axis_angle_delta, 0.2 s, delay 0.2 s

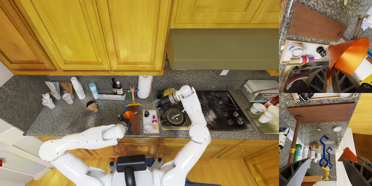R 516 -183 286, 10 80 -60, -99 14 2, 52. L 404 12 255, 69 -27 -67, 71 44 55, 3. Camera -87 -37 1111, 67 -4 -74, -6 -100 -1

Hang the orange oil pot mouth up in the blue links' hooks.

right position: 0.0 0.1 0.1; rotation: 0.37 -0.36 0.86 0.2; gripper: 5.2
left position: 1.7 -2.5 -2.1; rotation: 0.48 -0.09 -0.87 14.5; gripper: 0.0
